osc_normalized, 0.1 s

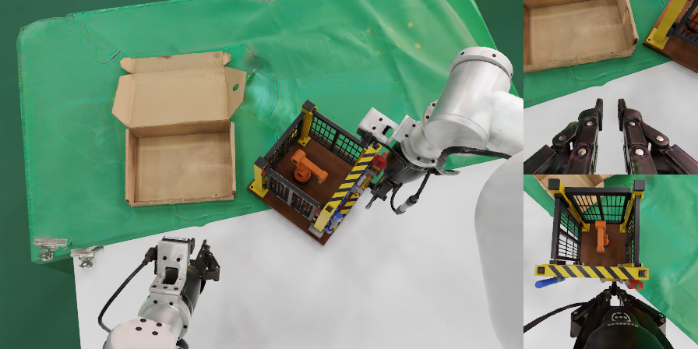R 384 -99 107, 1 4 -100, 70 -72 -2, 15. L 317 284 124, 55 -14 -82, -25 -97 0, 17. Camera 148 184 988, 33 -5 -94, -15 -99 0

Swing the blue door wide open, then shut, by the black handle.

[0.005, -0.004, -0.001, 0.000, 0.000, 0.000, 1.00, 0.000, 0.000, 0.000, 0.000, 0.000, 0.000, 0.72]
